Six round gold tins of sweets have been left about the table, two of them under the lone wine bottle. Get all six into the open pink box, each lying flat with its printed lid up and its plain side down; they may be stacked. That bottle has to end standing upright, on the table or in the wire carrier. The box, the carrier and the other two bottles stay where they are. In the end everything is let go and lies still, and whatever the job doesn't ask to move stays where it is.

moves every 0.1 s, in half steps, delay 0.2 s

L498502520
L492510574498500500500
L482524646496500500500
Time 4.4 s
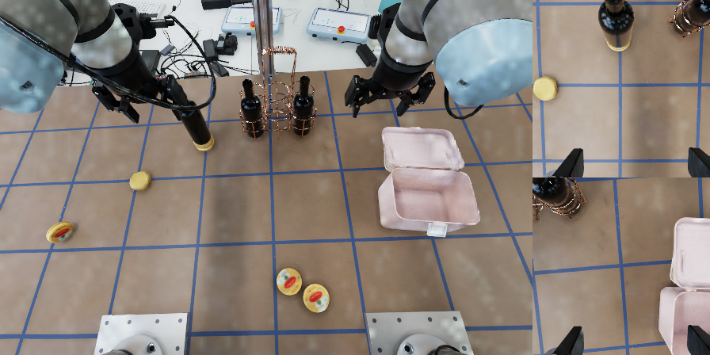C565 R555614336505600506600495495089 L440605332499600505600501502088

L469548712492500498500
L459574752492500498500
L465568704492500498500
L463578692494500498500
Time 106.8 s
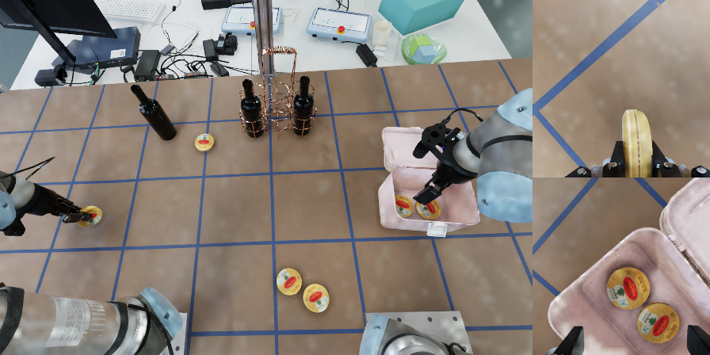C565 R598659310500600500571500570088 L350685303523597498423519560022

L744462543482518436490
L778444537476518428490
L724452525478514442490
L738436517472514440490
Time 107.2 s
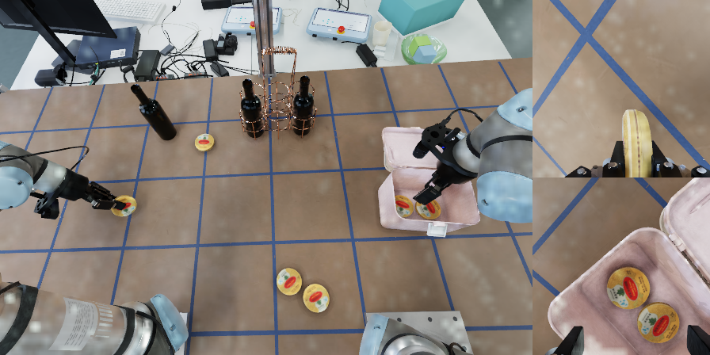C565 R598659310500600500571500570088 L382682312550586489439544566022

L748422509466512438490
L696436505472510452490
L716420501466508448490
L726408495458506448490
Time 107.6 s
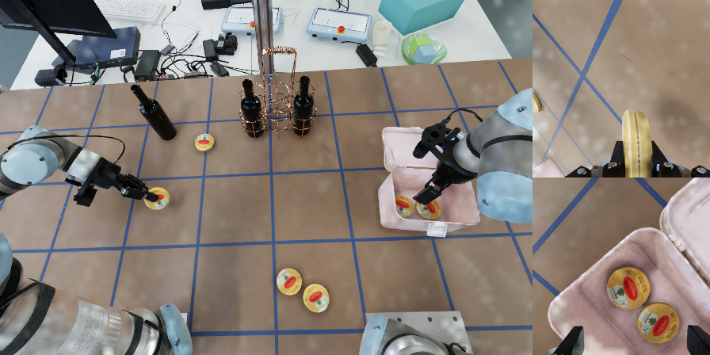C565 R598659310500600500571500570088 L408676314567571478455563564022

L746394491450504446490
L696414491458504458490
L698408489454502462490
L694406487452500466490
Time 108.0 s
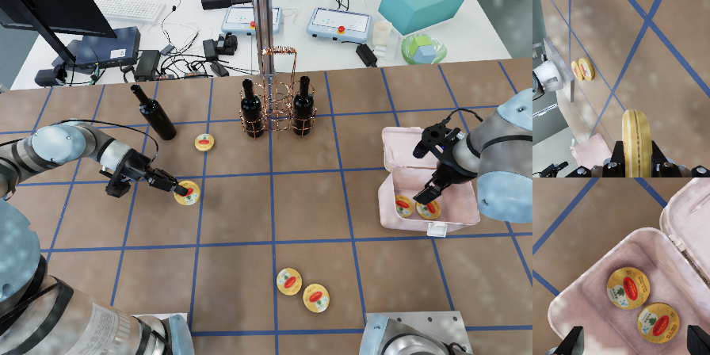C565 R598659310500600500571500570088 L439664314581547465476582552022

L704402487446500468490
L704402485444498470490
L696408485444498476490
L680420485446496480490
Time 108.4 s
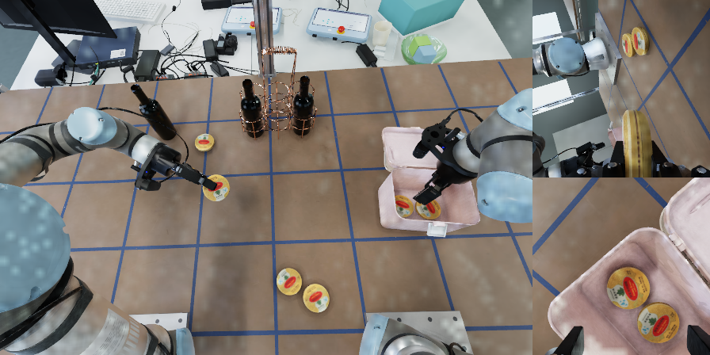C565 R598659310500600500571500570088 L463653313587526457489593535022

L658432485450496486490
L634446486458498490490
L606458488466498494490
L576472492476498498490
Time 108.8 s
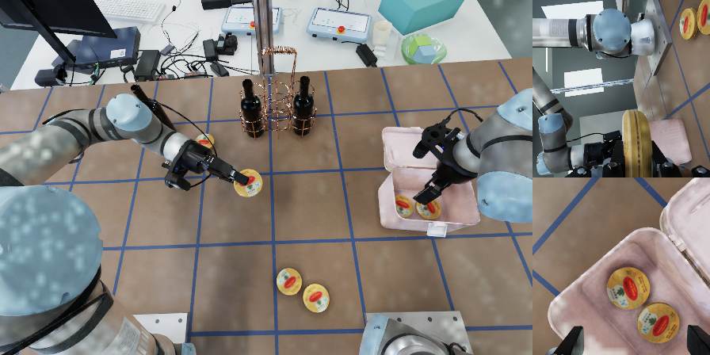C565 R598659310500600500571500570088 L485642311589508455498599513022

L548484496484498498490
L528492498490500500490
L514496500
L506498500
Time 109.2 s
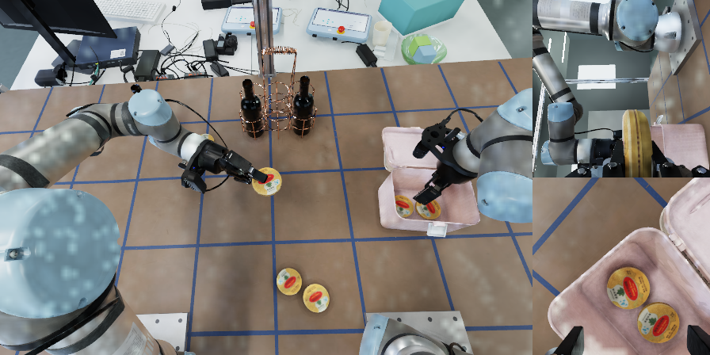C565 R598659310500600500571500570088 L495638310589501455500600502022

hold
hold
hold
hold
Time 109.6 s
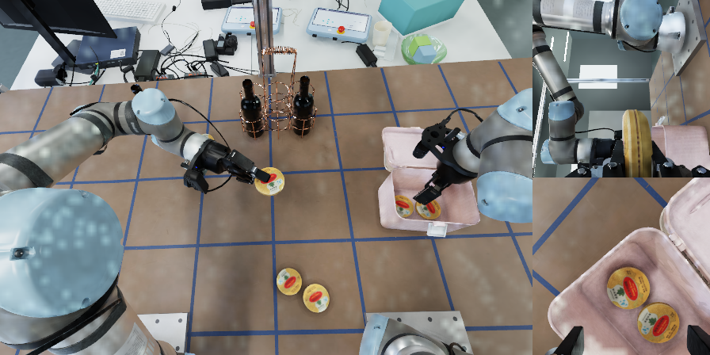C565 R598659310500600500571500570088 L496638310589500454500600500022

R494496504
R470486518500496500500
R434472536500492500500
R388454554500488500500
R338436567500484500500
R288420571500478500500
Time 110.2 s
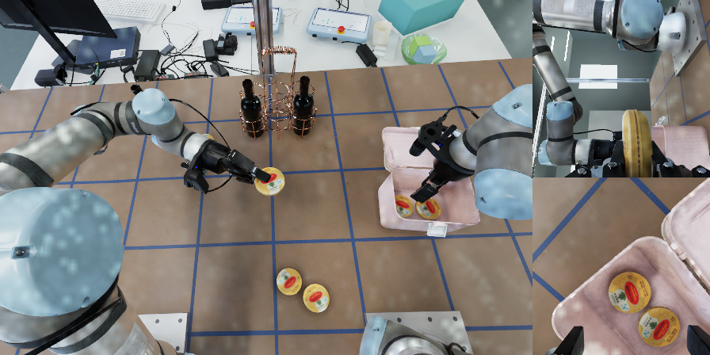C565 R595658311500600500570500571088 L496638310589500454500600500022

R242408565500476500500
R288426545500480500500
R262422529500478500500
R240418507500478500500
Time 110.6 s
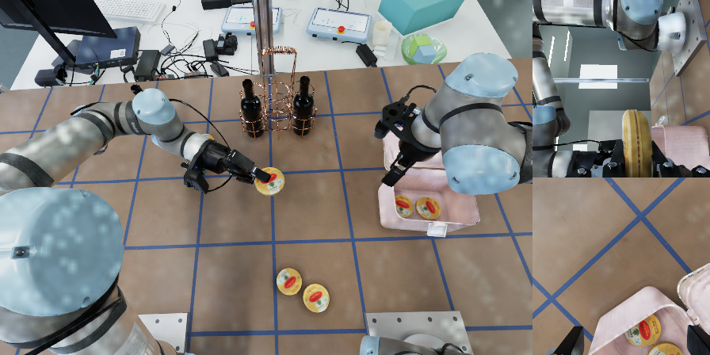C565 R572649320500600500564500577088 L496638310589500454500600500022

R290434499500482500500
R264426479500480500500
R252424459500480500500
R302440461500484500500
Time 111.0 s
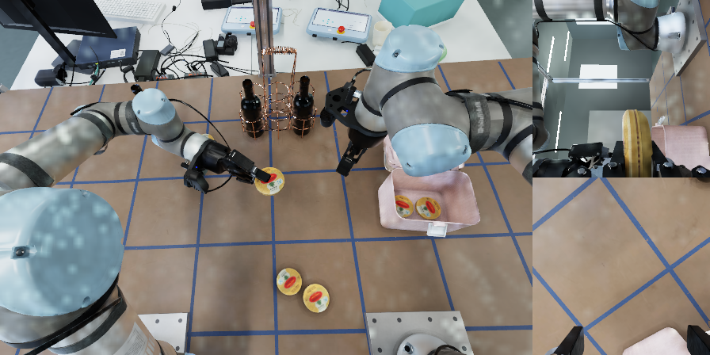C565 R547641323500600500558500582088 L496638310589500454500600500022

R294438445500482500500
R306442435500484500500
R320446431500484500500
R356456438500488500500
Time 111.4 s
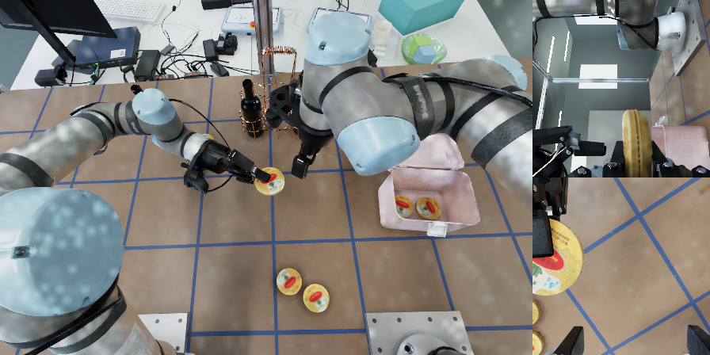C565 R518632318500600500551500586088 L496638310589500454500600500022

R402470456500492500500
R442482472
R470490486
R486496492
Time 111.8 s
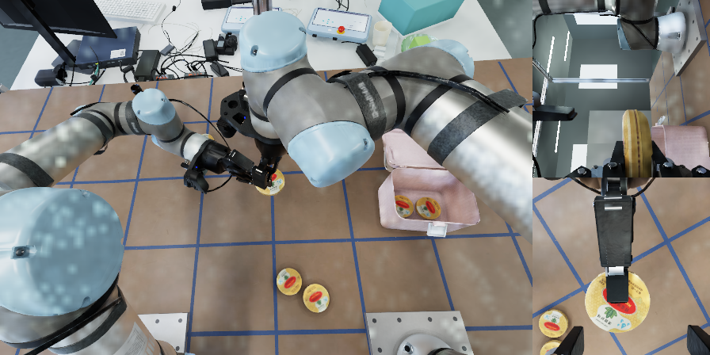C565 R500627311500600500546500589088 L496638310589500454500600500022

R494498496
hold
hold
hold
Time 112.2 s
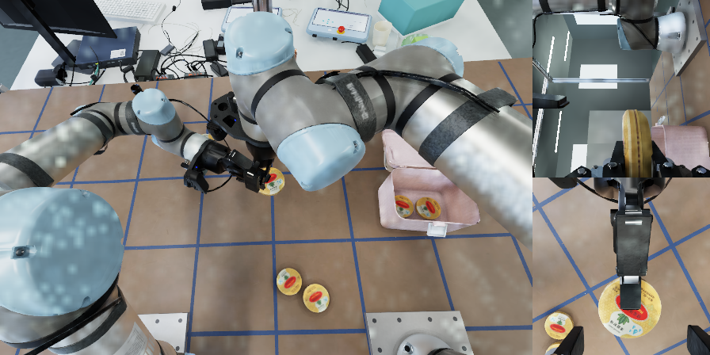C565 R497626309500600500545500589088 L496638310589500454500600500022

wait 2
R500512502
R500524500
R498534500
R498534500
R498536500
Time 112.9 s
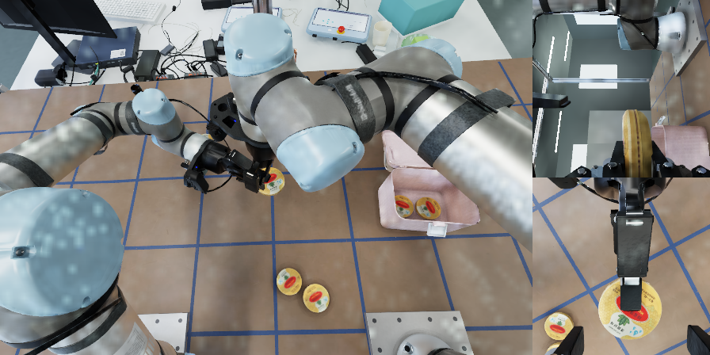C565 R497626309500600500545500589088 L496638310589500454500600500022

R498534498
R498532498
R498532498
R498530498
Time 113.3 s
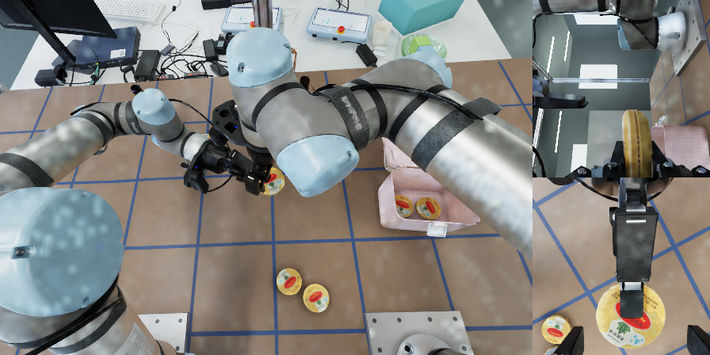C565 R497631309500600500545500589088 L496638310589500454500600500022

R498526498
R498524498
R498520498
R498518498
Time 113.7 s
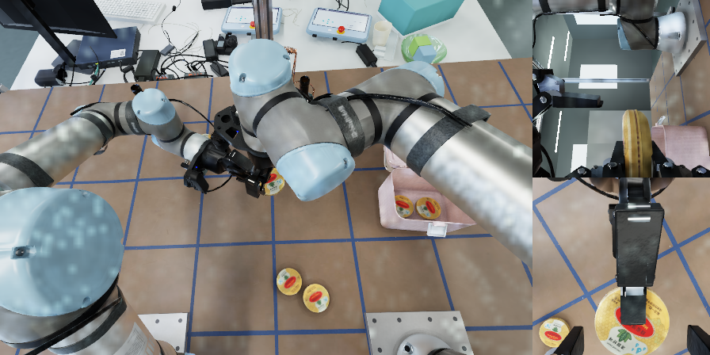C565 R496634309500600500545500589088 L496638310589500454500600500022

R498518498
R500516498
R500516498
R500514498
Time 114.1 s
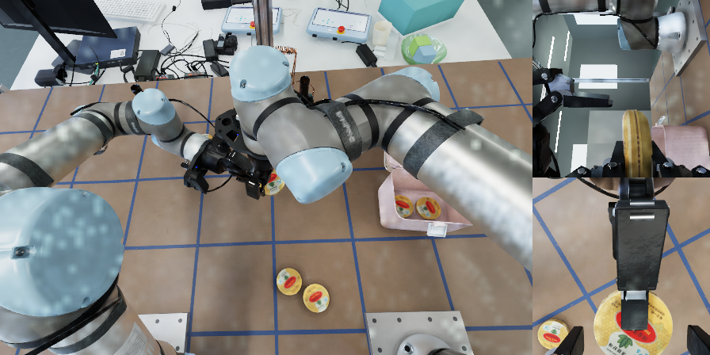C565 R496636309500600500545500589088 L496638310589500454500600500022

R500514500
R500512500
R500512500
R500510500
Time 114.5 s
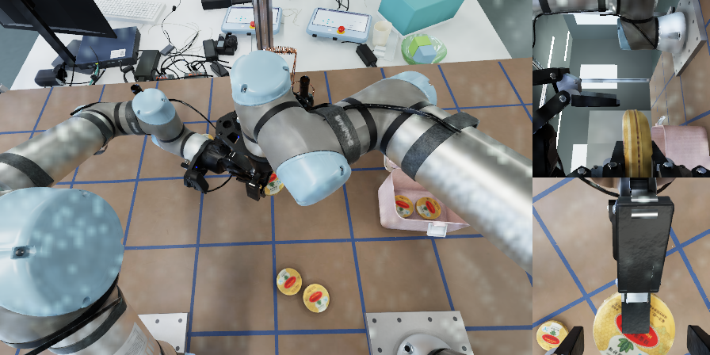C565 R496638309500600500545500589088 L496638310589500454500600500022

R500510500
R500510500
R500510500
R500510498
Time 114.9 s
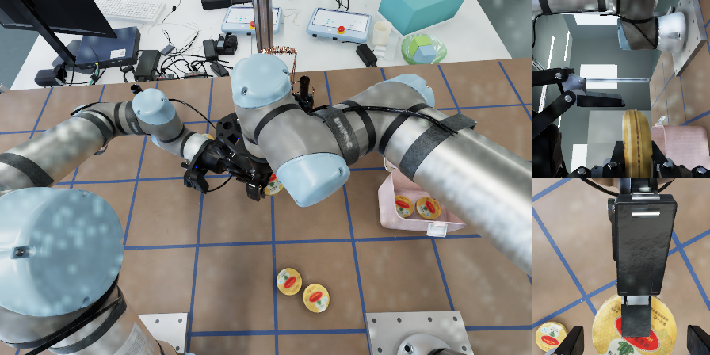C565 R496639309500600500545500589088 L496638310589500454500600500022

R500510498
R500512498
R500512500
R498508500500500500460
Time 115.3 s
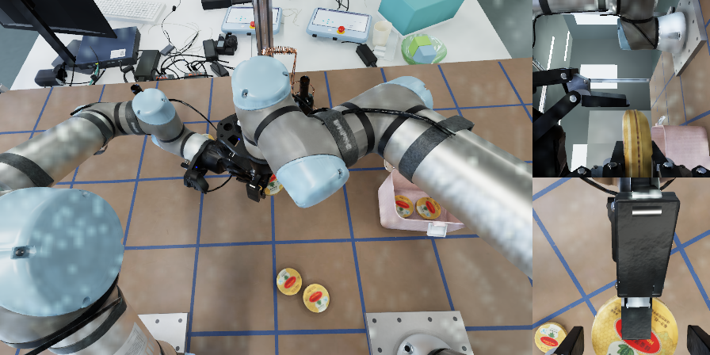C565 R496640309500600500545500589088 L496638310589500454500600500022

R498506500500500500460
R500504500500500500460
hold
R500502498500500500460
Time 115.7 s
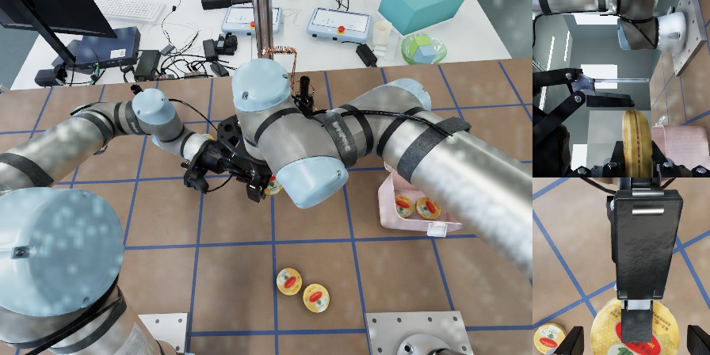C565 R496641309500600500545500589082 L496638310589500454500600500022

R500502498500500500460
R500502498500500500460
R500502498500500500460
hold
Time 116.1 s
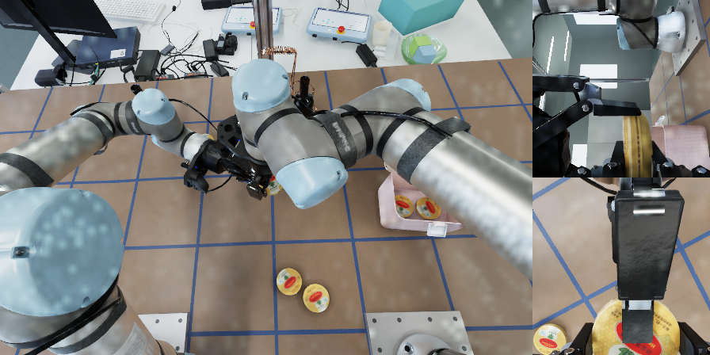C565 R496641309500600500545500589072 L496638310589500454500600500022

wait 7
L502500500500500500524
L502500500500500500524
L502500500500500500524
L500500500500500500524
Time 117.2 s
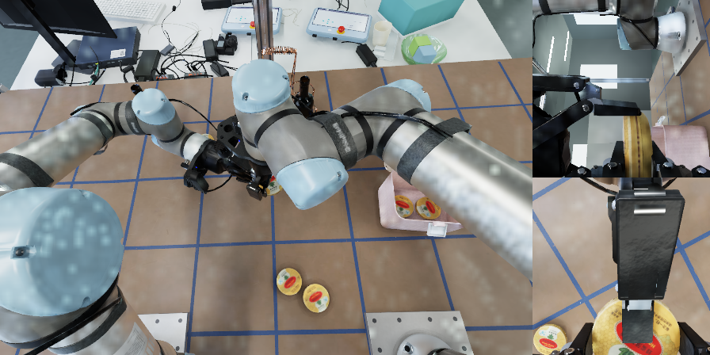C565 R496641309500600500545500589072 L496638310589500454500600500022

L490500506500500500522
L478502514502498500506
L468502518
L462502522
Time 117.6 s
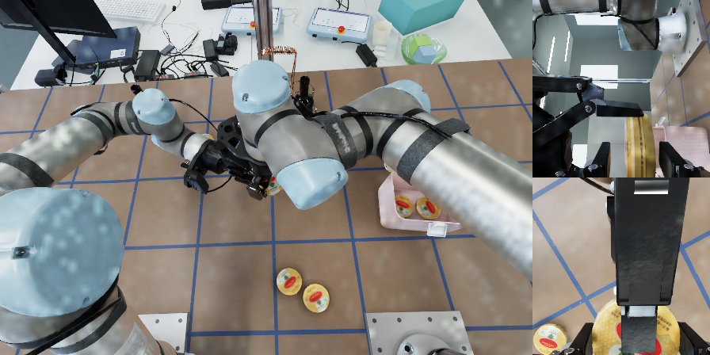C565 R496641309500600500545500589072 L496638309589500454500600499045

L470502518
L470502518500500500540
L470502518500500500540
L470502518500500500540
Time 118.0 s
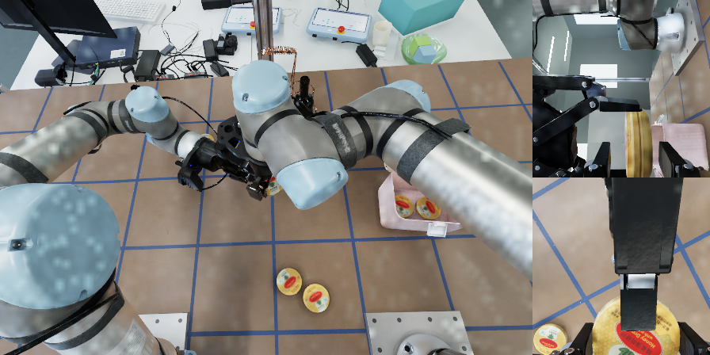C565 R496641309500600500545500589072 L492637311589500455500600500045

L468502518500500500540
L470502518500500500534
L472502516500500500518
L476502516
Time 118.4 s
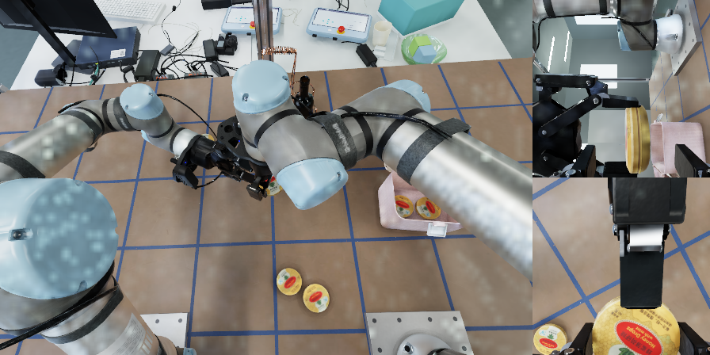C565 R496641309500600500545500589072 L489637313589500454500600500078

L480502512
L478496514
L474488514
L470482516
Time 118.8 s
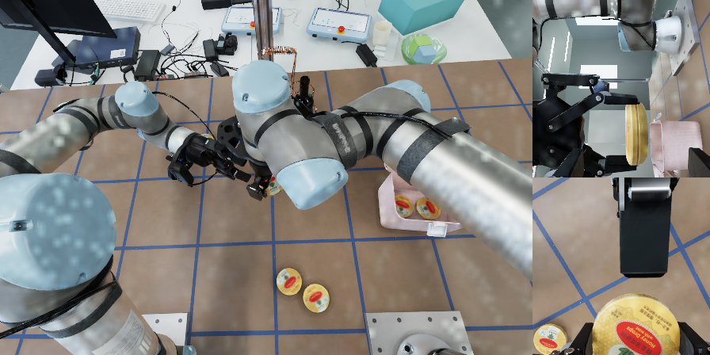C565 R496641309500600500545500589072 L486637315589500454500600500088

L468478518
L476482516
L482488512
L490494508
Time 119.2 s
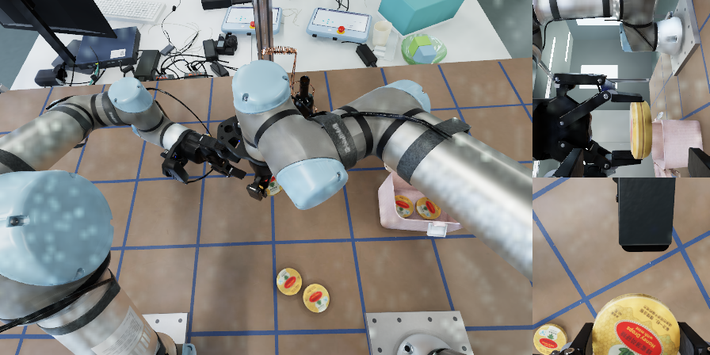C565 R496641309500600500545500589072 L482635316589500454500600500088

L494498504
L498500504
hold
hold
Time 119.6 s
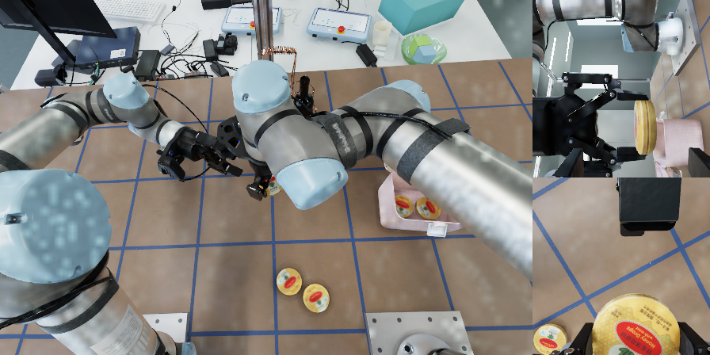C565 R496641309500600500545500589072 L481634317589500454500600500088

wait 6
R512502506500504500490
R544506524500520500490
R596514550500544500490
R658522575500572500490
R722530591500600500490
R690526573500584500490
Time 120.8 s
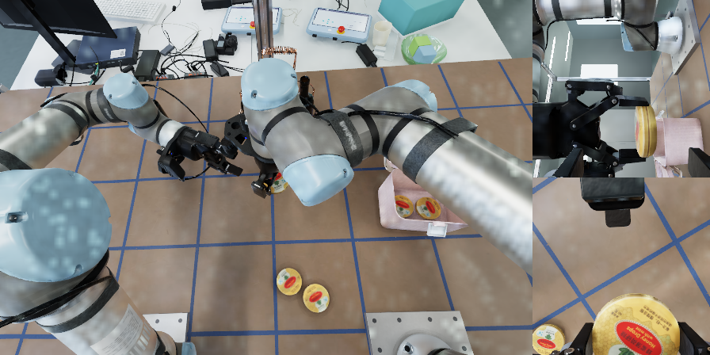C565 R501642312500600500552500585072 L481634318589500455500600500088

R732532571500602500490
R772538559500620500490
R724532543500598500490
R764538529500618500490
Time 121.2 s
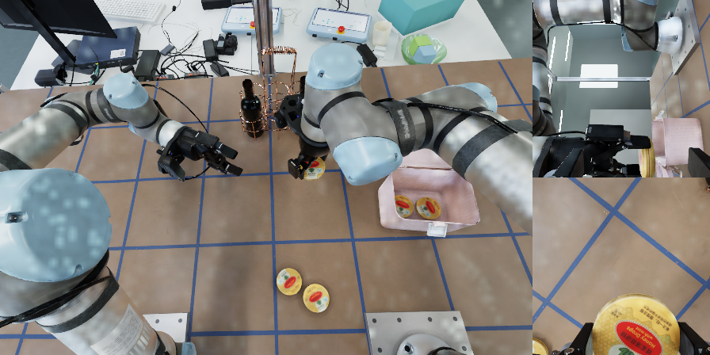C565 R526646321500600499580500559072 L481634318589500455500600500088

R790544507502632500490
R734536499502608500490
R758540477502622498490
R764542453500628498490
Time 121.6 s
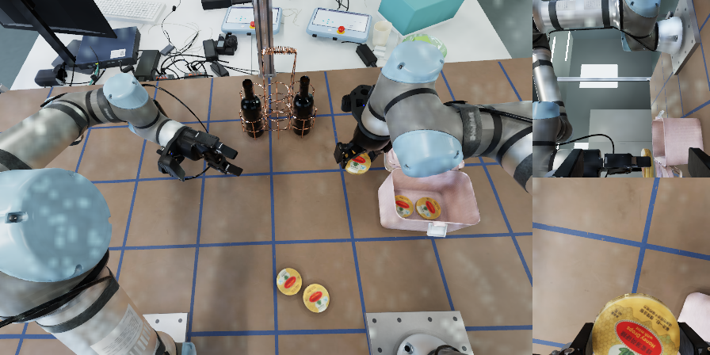C565 R557650326500600499599500515072 L481634318589500455500600500088

R710534455500602500490
R716536437500610500490
R704538423500610500490
R694538415502610500490
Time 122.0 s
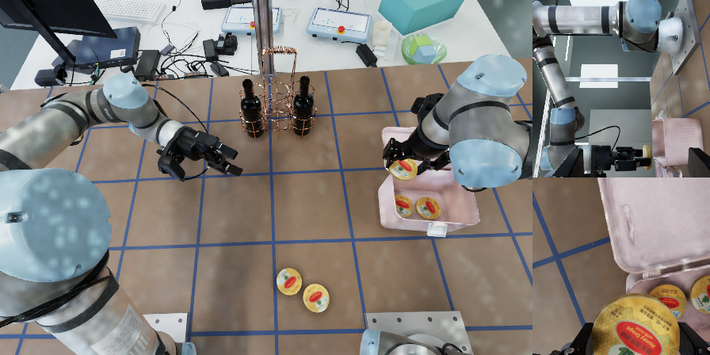C565 R587655322500600499594500466072 L481634318589500454500600500088

R670534415502598498490
R628526430502576498490
R584516452500550498490
R548510470500530500490
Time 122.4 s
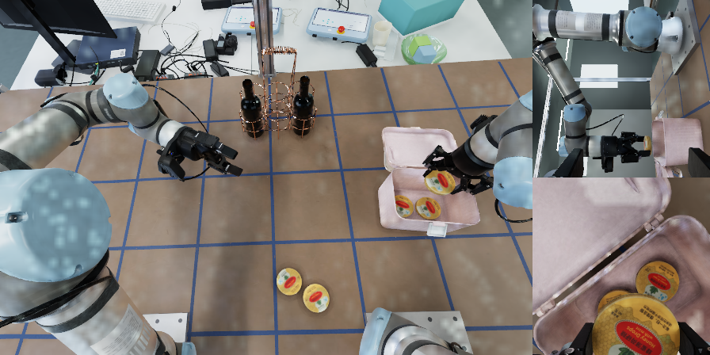C565 R608659314500600500574500432072 L481634318589500454500600500088

R526504484500516500490
R512502492500508500490
R506500498
hold
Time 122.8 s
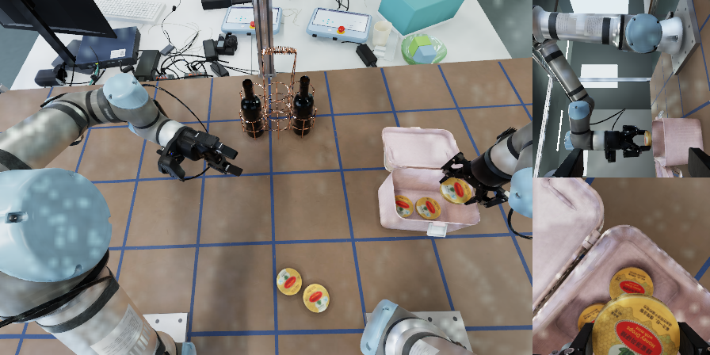C565 R618662309500600500558500419072 L481634318589500454500600500088

hold
hold
hold
hold
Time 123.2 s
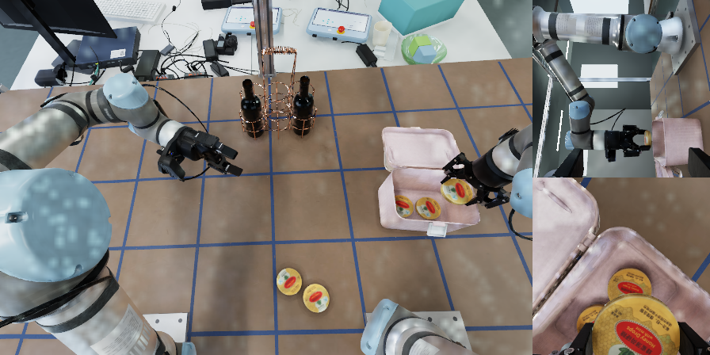C565 R619662308500600500557500418072 L481634318589500454500600500088

R500512500
R500524498
R500536498
R498544496
R498548496
R498550496
R500550496
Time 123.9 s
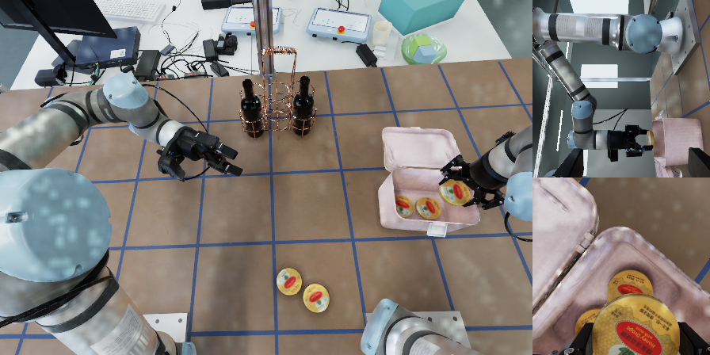C565 R619665308500600500557500418072 L481634318589500454500600500088

R500552498
R500546498
R500548498
R498548498
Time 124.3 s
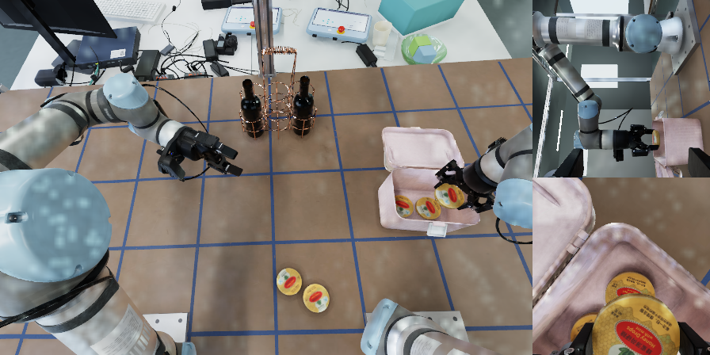C565 R619670308500600500557500418072 L481634318589500454500600500088

R498548498
R498548498
R498546498
R500536498
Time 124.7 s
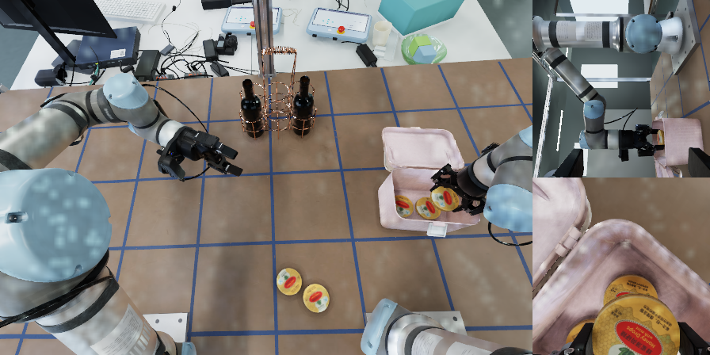C565 R619676308500600500557500418072 L481634318589500454500600500088

R500532498
R500530498
R498530498
R498530498
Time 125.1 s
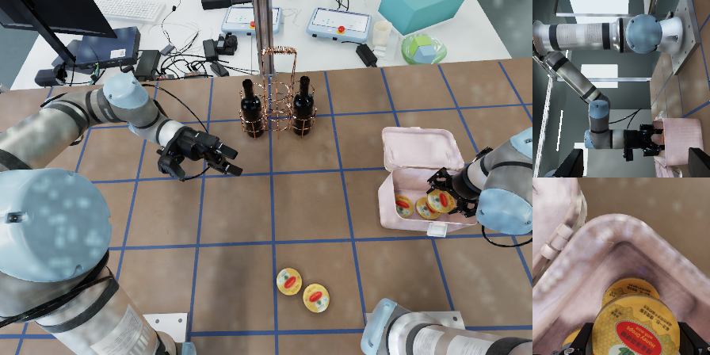C565 R619680308500600500557500418072 L481634318589500454500600500088

R498530498
R498528500
R498526500
R498524500
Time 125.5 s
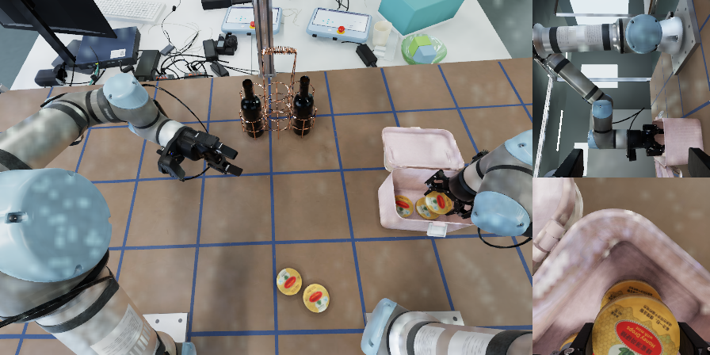C565 R619684308500600500557500418072 L481634318589500454500600500088

R498520498
R498518498
R500514498
R500514498
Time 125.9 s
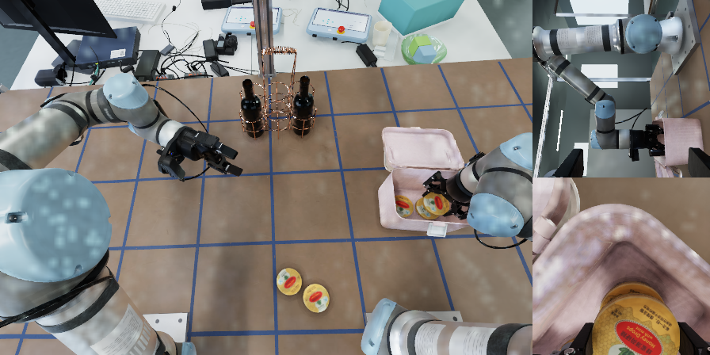C565 R619686308500600500557500418072 L481634318589500454500600500088

R500512498
R500512498
R498512500
R498512500
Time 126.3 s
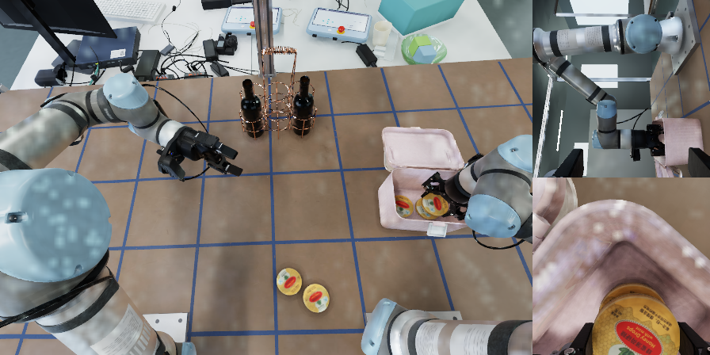C565 R619688308500600500557500418072 L481634318589500454500600500088

R498512500
R498512498
R498512498
R498512498
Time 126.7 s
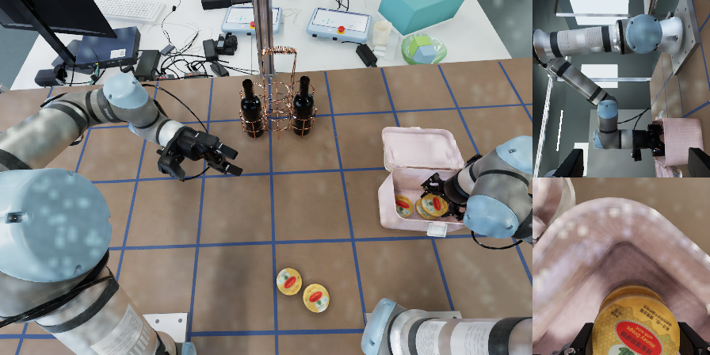C565 R619689308500600500557500418072 L481634318589500454500600500088

R498510498
R498510498
R498510498
R500510500
